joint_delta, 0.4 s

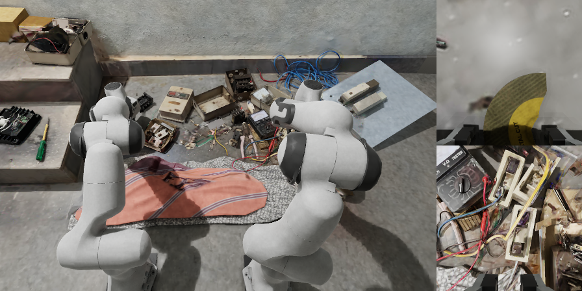R joints -21 11 8 -124 -2 135 43, 541 -387 208, 0 0 -100, -18 -98 0, 17. L joints 3 55 12 -83 -15 136 1, 696 416 19, 0 -1 -100, 91 -42 1, 58. Camera -179 -43 1141, 56 -1 -83, 2 -100 3

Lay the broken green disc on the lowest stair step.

R500500500500500500500501 L502514499513508498524502
